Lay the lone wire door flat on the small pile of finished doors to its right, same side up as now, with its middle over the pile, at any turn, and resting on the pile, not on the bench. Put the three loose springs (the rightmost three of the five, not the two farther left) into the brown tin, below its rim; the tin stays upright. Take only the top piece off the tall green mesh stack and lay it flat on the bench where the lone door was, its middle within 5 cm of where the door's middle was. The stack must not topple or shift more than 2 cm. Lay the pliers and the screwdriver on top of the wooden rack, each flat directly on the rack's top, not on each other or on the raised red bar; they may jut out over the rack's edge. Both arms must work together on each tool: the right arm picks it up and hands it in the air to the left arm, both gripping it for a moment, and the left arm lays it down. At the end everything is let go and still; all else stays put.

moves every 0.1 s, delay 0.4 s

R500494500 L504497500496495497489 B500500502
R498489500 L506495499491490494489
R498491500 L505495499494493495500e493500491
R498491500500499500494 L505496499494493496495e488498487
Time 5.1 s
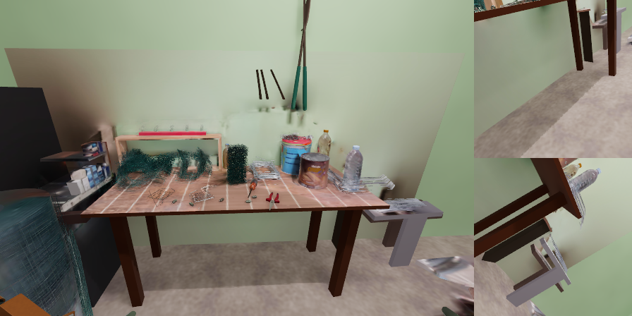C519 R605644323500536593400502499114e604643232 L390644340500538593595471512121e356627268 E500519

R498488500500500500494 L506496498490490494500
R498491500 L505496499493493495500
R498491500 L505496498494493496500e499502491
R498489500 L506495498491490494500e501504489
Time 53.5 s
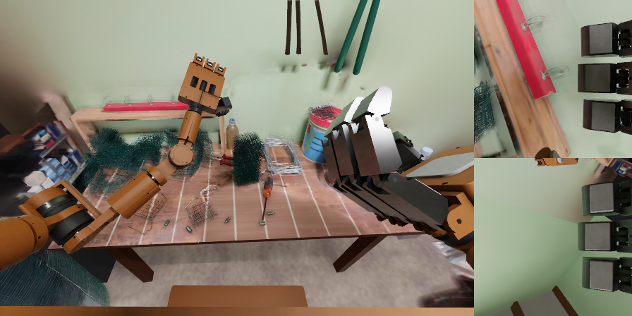C543 R546539317462459583566551555038e617600306 L473583424474585545444449565040e407606303 E500543

L500499488497501498500
L500500486496502497500
L501501486496502497500
L501501486496502497500
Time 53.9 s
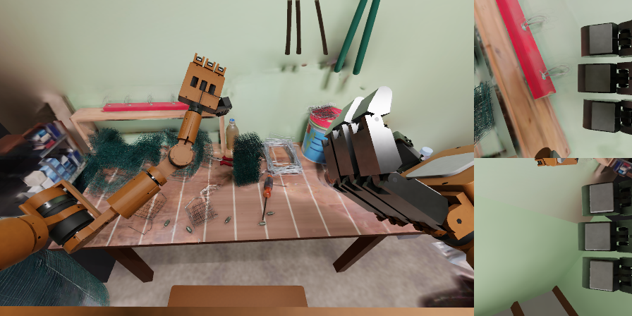C543 R546539317462459583566551555038e617600306 L473583424473585545444448565040e407606302 E500543

L501500486496502496500
L501500487497501497500
L501501487496501497514
L501502486496502496514
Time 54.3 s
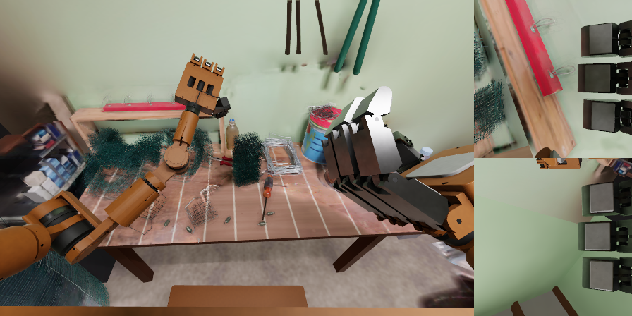C543 R546539317462459583566551555038e617600306 L473583418477588541444453568040e408611298 E500543

L502502486496503495500
L501502486496502497500
L501501486496502497500
L501501486496502496500
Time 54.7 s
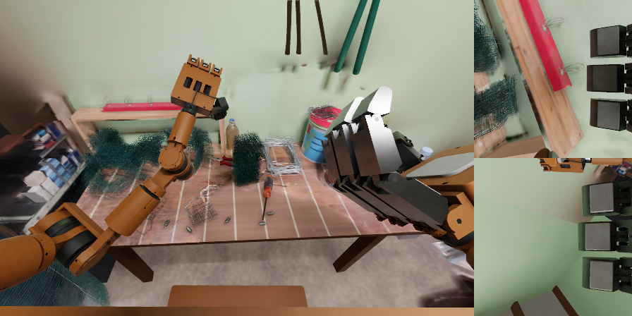C543 R546539317462459583566551555038e617600306 L473583413480590538444458571052e410615294 E500543

L501501491497501497500
L501502491497501497517
L500503488496502497517
L501503487495502497500
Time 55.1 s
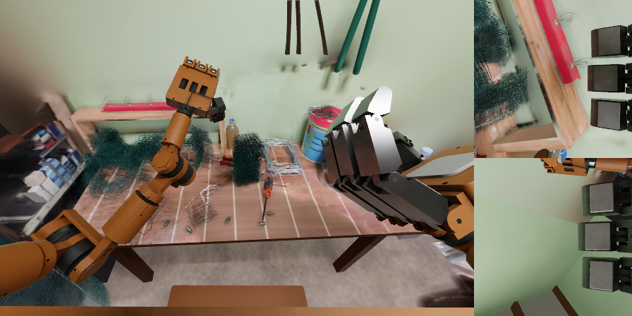C543 R546539317462459583566551555038e617600306 L474583406487594532444466575053e411618291 E500543

L501503487495502496500
L501502486496502496500
L500501490497501497500
L500503490496501497516
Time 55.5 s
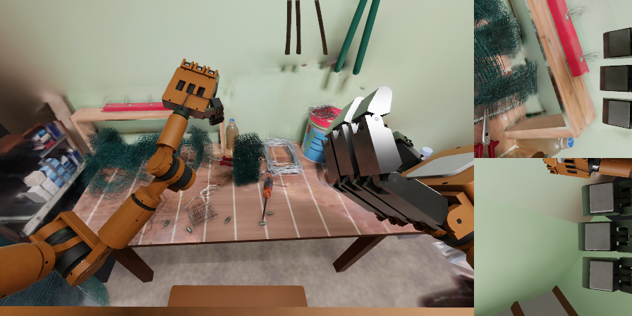C543 R546539317462459583566551555038e617600306 L474584401491596528444472578069e409619290 E500543

L500504488495502497516
L501505487495502496500
L500505487495502496500
L500504488496502496500
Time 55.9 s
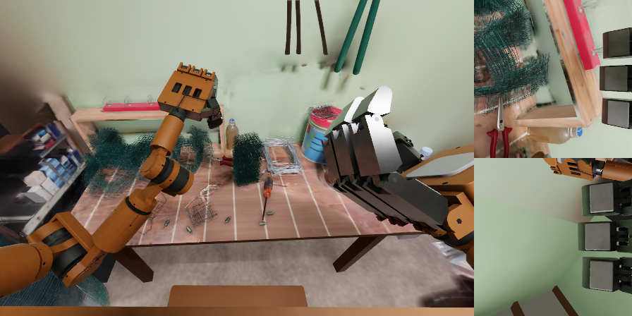C543 R546539317462459583566551555038e617600306 L474585396497597522444480581075e407619290 E500543

L500505490496502496517
L500506491496502497517
L500505491496502497500
L500504492496501497500
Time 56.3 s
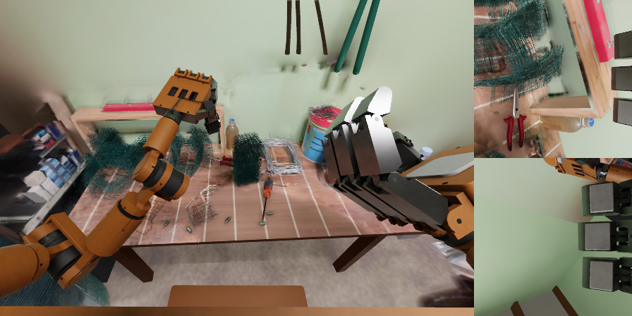C543 R546539317462459583566551555038e617600306 L474587391503599515446489583083e405620289 E500543

L500504493497501498500
L500504494497501498500
L500503494497501498500
L500504495498501498517e490498503
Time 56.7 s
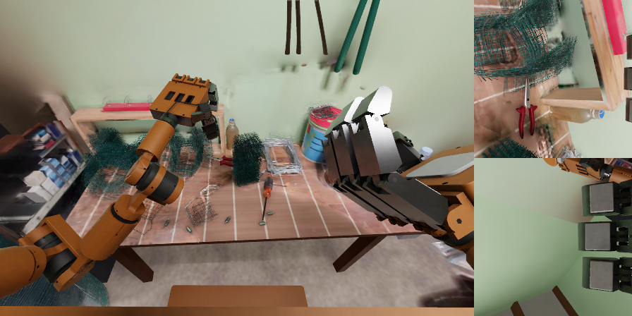C543 R546539317462459583566551555038e617600306 L474589387508599509448497585099e403621288 E500543

L500504496498501498517e489497503
L499503497
L500502497498501499500
L500502497
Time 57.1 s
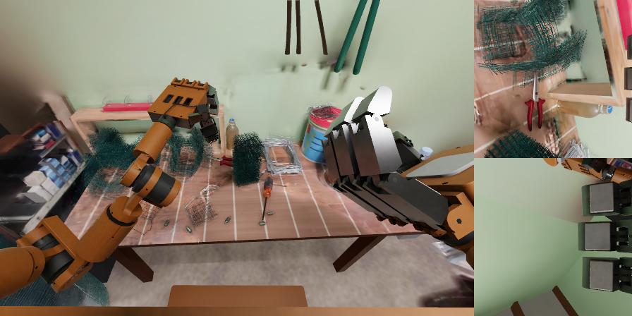C543 R546539317462459583566551555038e617600306 L474591384512599504449502586105e401621288 E500543

L500502498498501499500
L500502498
L500502498499500499500
L500501498499500498500e490496504
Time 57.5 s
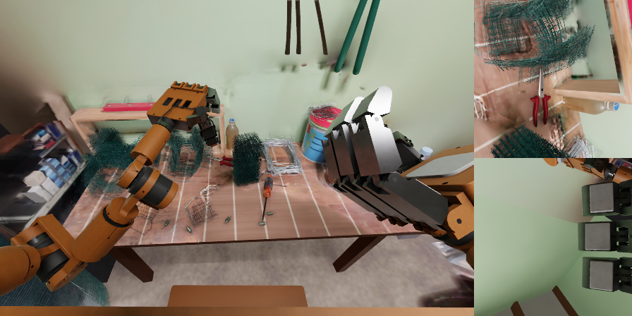C543 R546539317462459583566551555038e617600306 L474592383513599502450505587115e398621288 E500543

L500501498e488494505
L499501499499501500500
L500502499
L500502498
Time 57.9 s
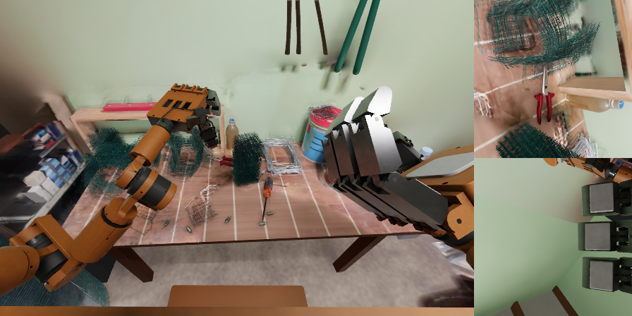C543 R546539317462459583566551555038e617600306 L475593382515599499451508587115e397621288 E500543

L500501498499500499500
L500501498
L500501498e490495505
L500501498499501499500e488493506
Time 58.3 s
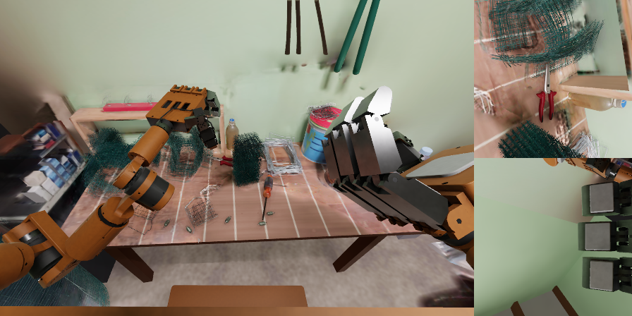C543 R546539317462459583566551555038e617600306 L474594381516599498452509587115e394619290 E500543

L499501499
hold
hold
hold
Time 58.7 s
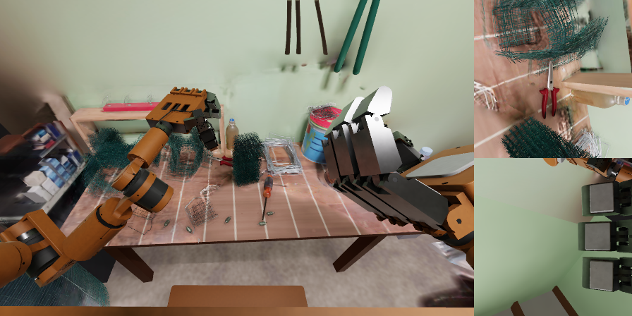C543 R546539317462459583566551555038e617600306 L475595380518598496453512587115e392619290 E500543

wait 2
L501501500499500499500e499499501
L506503500499502498500e496497503
L512505499499503498500e493494505
L516508499498505497500e491491508
L518512499497506496500e487488509
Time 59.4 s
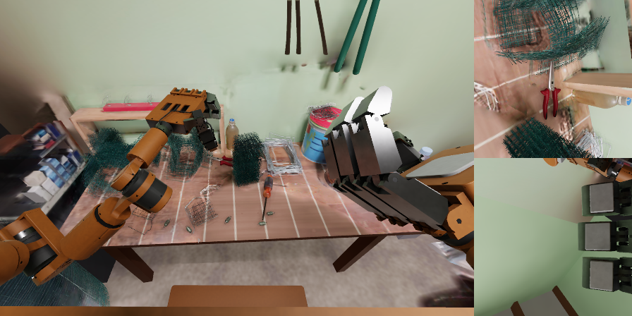C543 R546539317462459583566551555038e617600306 L474595380518598496453512587115e391618291 E500543

L518516499496506496500e485485511
L517519499495506496500e484483511
L514521500494506496500e482481511
L509524501493505496500e481480511
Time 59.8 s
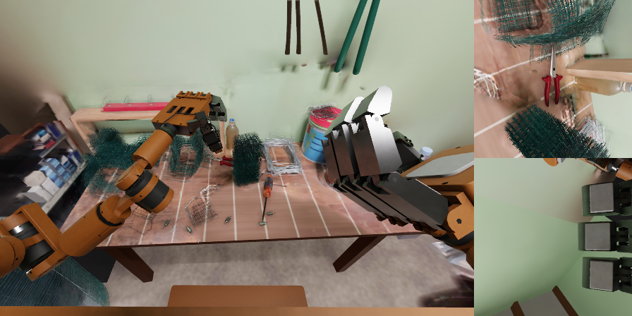C543 R546539317462459583566551555038e617600306 L480598379523597492459517589115e387615293 E500543

L503526502492504495500e480479510
L498527504491503496500e479478509
L492527507491502497500e480477508
L487524508492501496500e481478506
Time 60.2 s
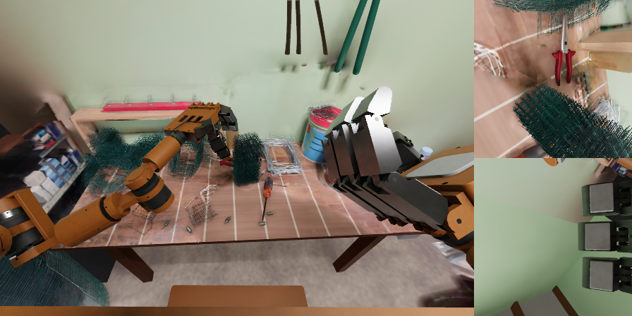C543 R546539317462459583566551555038e617600306 L487607379529594481469529591115e380608297 E500543

L483522509492500496500e481479504
L481520510492499497500e484481503
L480516509494498498500e486483502
L482512508495498498500e489486501
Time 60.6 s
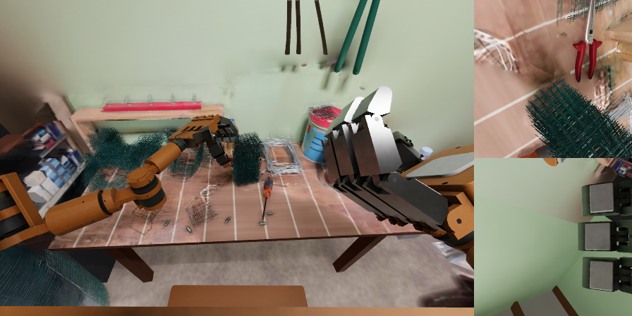C543 R546539317462459583566551555038e617600306 L486618381536587466475544586115e372599301 E500543

L486508507496498498500e492490501
L492504504e495494501
L497501501e498497500
hold
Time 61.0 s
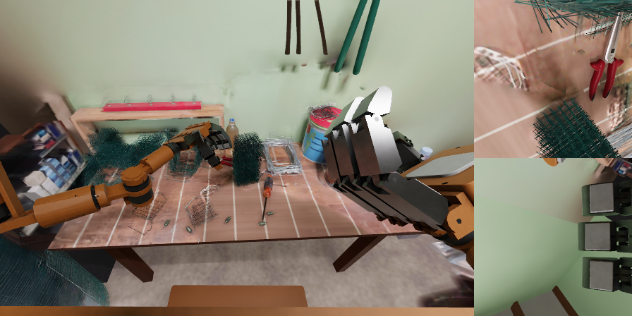C543 R546539317462459583566551555038e617600306 L479626384541581458476554581115e365592302 E500543

hold
hold
hold
L503503502
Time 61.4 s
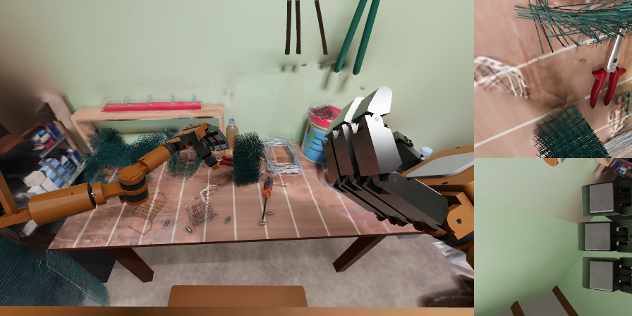C543 R546539317462459583566551555038e617600306 L476627385543579456477556579115e363589302 E500543

L507506503
L508507503
L508505502
L508505501
L506504501
L504504501
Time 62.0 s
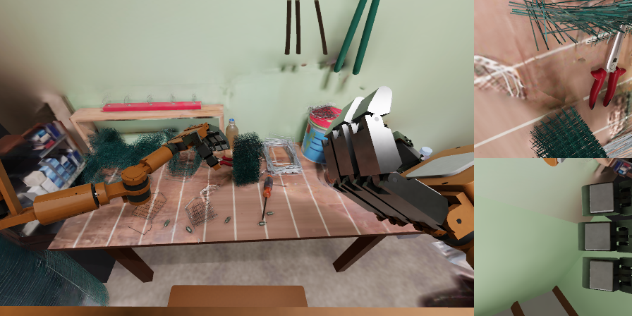C543 R546539317462459583566551555038e617600306 L478629386542580457476556579115e365591303 E500543

L504505501
L504505501
L503504500
L503504500
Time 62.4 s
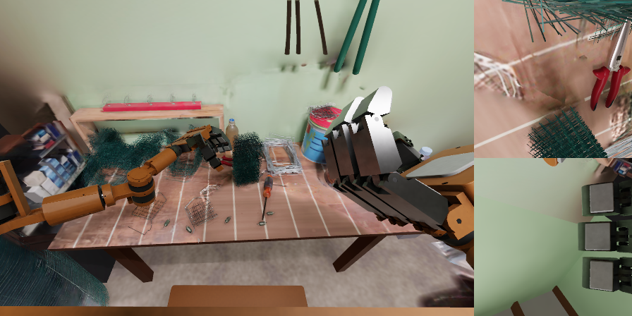C543 R546539317462459583566551555038e617600306 L480632387542580457476556579115e368592303 E500543

L503504500
L502503500
L502503500
L502502500
